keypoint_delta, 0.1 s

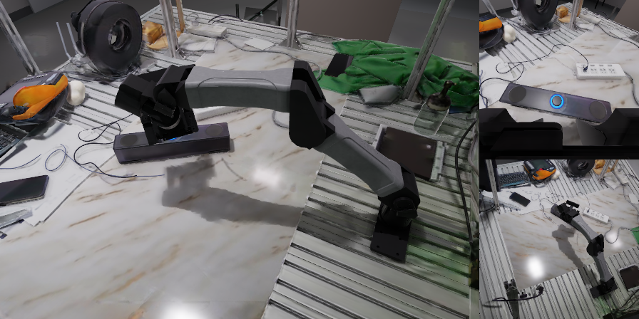R -180 546 596, -19 68 71, 95 -7 32, 69. Camera 645, -2 73 68, 100 2 0

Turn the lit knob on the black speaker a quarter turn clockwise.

R502484499486495494494504498
